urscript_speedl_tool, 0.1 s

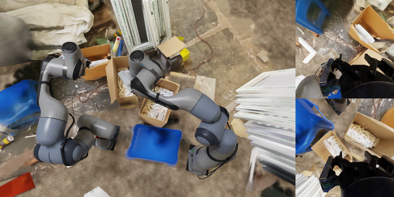R -61 1037 406, -4 100 -1, -57 -2 82, 88. L -427 1034 484, -17 98 9, 57 3 82, 87. Camera 1444, 0 96 28, 100 0 0

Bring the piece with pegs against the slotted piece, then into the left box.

speedl(in_tool([-0.020, -0.017, -0.009, 0.00, 0.00, 0.00]), a=5) # right
rq_move(0) # right
speedl(in_tool([0.000, 0.000, 0.000, 0.00, 0.00, 0.00]), a=5) # left
rq_move(1) # left
